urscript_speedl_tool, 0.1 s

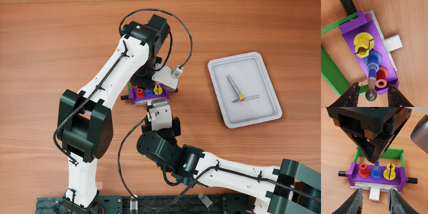R -29 745 250, -23 40 89, 97 1 25, 24. L -53 780 347, 0 100 -2, -29 -2 -96, 27. Camera 892, -2 95 33, 100 2 0

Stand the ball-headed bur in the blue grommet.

speedl(in_tool([0.000, 0.000, 0.000, 0.00, 0.00, 0.00]), a=5) # right
rq_move(187) # right
speedl(in_tool([0.000, 0.000, 0.000, 0.02, 0.00, -1.88]), a=5) # left
rq_move(176) # left
